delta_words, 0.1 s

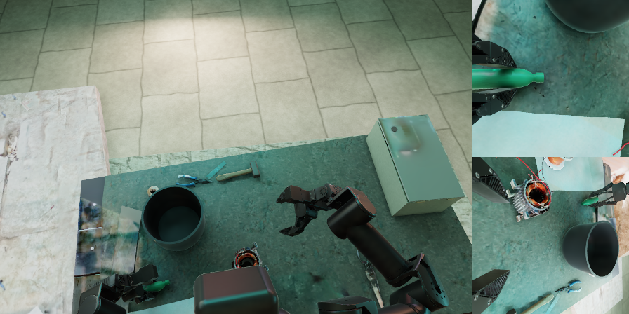R 118 1139 393, -62 79 -2, -2 0 100, 103. L -341 1322 188, 30 95 11, 36 0 -93, 33. Camera 1348, -2 87 49, 100 2 0

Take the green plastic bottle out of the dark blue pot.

R left 6 down 4 away 2 L away 1 tipaway 0 open 21
